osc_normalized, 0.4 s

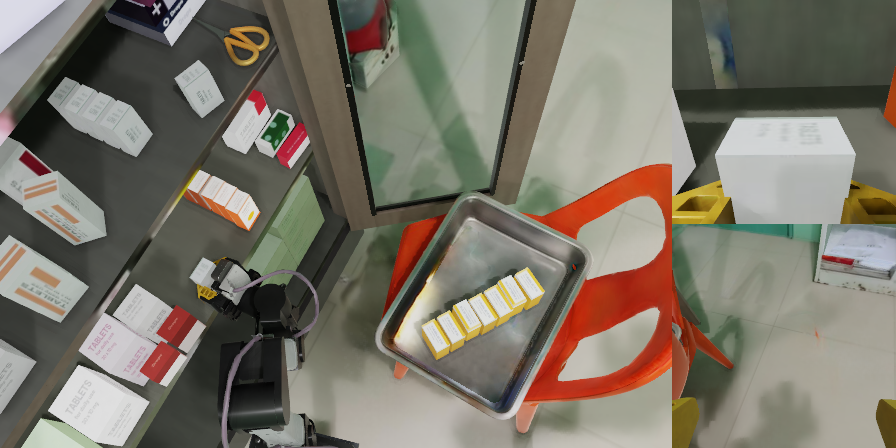R 279 -503 320, 84 1 -55, 2 -100 1, 94. L 267 463 163, 27 96 -2, 96 -27 -2, 40. Camera -3 -1 1289, 35 20 -92, 23 -96 -12

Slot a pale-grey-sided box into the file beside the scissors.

[0.000, 0.000, 0.000, 0.000, 0.000, 0.000, -1.00, -0.030, -0.113, 0.298, 0.008, -0.054, -0.017, 1.00]
